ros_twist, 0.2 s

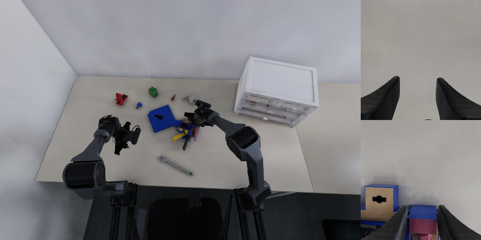R 383 -58 45, 24 4 -97, -33 -94 -12, 30. L 226 299 105, 1 -7 -100, -98 18 -2, 37. Camera -93 13 992, 46 2 -89, 3 -100 -1

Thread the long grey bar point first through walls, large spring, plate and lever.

right_twist: {linear: {x: -0.006, y: -0.003, z: 0.000}, angular: {x: 0.01, y: 0.00, z: -0.01}}
right_gripper: {position: 0.014}
left_twist: {linear: {x: 0.000, y: 0.000, z: 0.000}, angular: {x: 0.00, y: 0.00, z: 0.00}}
left_gripper: {position: 0.037}
